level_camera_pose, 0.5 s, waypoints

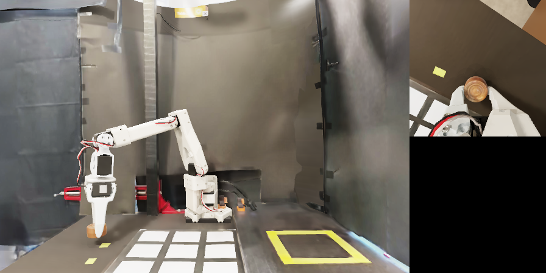R -194 164 482, -6 100 -3, -47 -1 88, 31. Camera 197, 0 1 100, 100 2 0
R451541370494600497453499588031

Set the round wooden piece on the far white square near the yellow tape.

R485540355496600494413500549019
